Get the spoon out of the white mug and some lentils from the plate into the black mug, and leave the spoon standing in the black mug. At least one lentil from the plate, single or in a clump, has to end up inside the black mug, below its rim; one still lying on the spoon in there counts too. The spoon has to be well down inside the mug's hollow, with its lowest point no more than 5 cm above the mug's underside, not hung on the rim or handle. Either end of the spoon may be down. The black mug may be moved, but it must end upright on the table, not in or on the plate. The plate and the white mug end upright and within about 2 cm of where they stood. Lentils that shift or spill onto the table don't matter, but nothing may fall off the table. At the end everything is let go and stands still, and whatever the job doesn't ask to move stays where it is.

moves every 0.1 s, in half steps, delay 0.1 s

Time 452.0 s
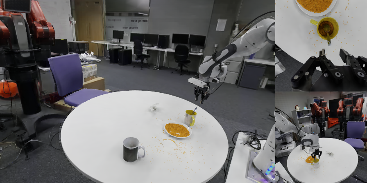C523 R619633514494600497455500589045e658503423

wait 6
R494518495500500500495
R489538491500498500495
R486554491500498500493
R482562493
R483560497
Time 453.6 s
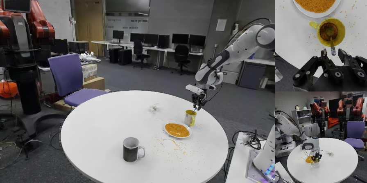C523 R616646512495600494456503590038e653507430

R494506505507494502493
R495502504507494502493
R495500504507494502490
R495500504506494501500
R497502500504496502491
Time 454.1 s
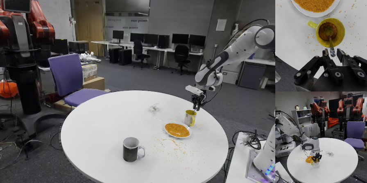C523 R616647513494600495455502589028e653507431

R498502497503498500495
R499502496501498502475
R501500494500500500479
R500498497500500500481
R502498499500500500488
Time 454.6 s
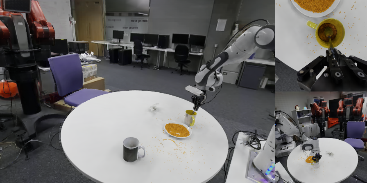C523 R615648513494600497454500589013e652507431

R502498499500500500488
R502498499500500500488
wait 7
R506474501
R507448502
R510404503
R512366499
R502342499498490497490
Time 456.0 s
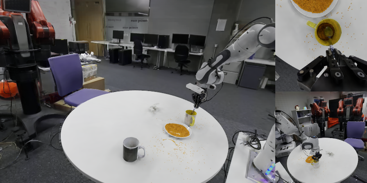C523 R616641513493600498454499589013e654505427

R491332501498482497490
R464374509496460495490
R443420514498442494490
R427470519497428492490
R416502524497422492490
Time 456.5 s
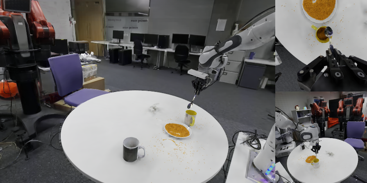C523 R610616513491600497436496577013e660500417

R408524527496418491490
R405534530496418491490
R401546528496418491490
R399554524494416492490
R398566520494416492490
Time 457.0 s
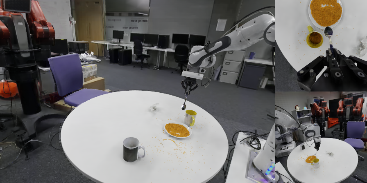C523 R592619514494600494406496535013e652504424

R396574517492418493490
R395582512491418491490
R392588507491418491490
R392590502491418491490
R393590499491420491490
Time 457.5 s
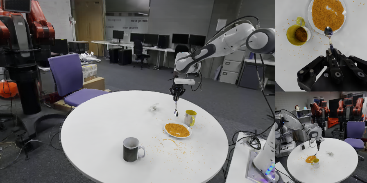C523 R572631511499599490402498482013e641514434

R411576501493432490490
R428562503494446492490
R457538512497466492490
R480520520498482494490
R495508524498492494490
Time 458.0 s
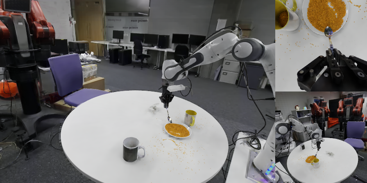C523 R557644508505599488415498448013e631524440

R504502522498496494490
R504502519498498494490
R506504518498500494490
R503506515
R501506512
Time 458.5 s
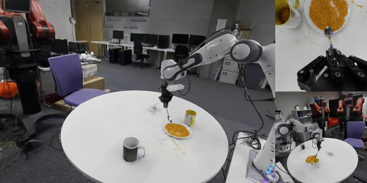C523 R557643509508599488416500445013e630526441

R498504507
hold
R496498498
R499496496
R501496494
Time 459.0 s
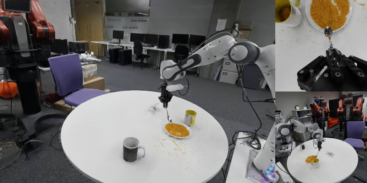C523 R557644511508599487416500445013e630528443

R502498496
R503498498
R503498498
R503498498
R503498498
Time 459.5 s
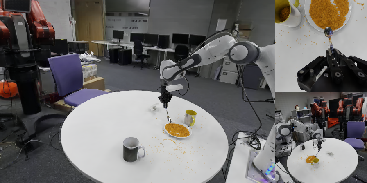C523 R557644511508599487416500446013e630528443

R503498498
R506512488
R507528480
R509540476
R508546477
R509546476496500498490
R513546473491500494490
R513544471488500494490
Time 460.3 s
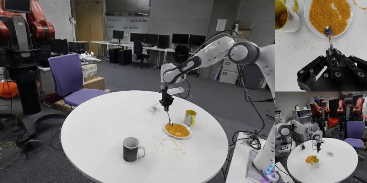C523 R560650506511598484416500446013e629528443

R515544467487500492490
R516538461488500494490
R518532457490500497490
R521528450494500499490
R524524448
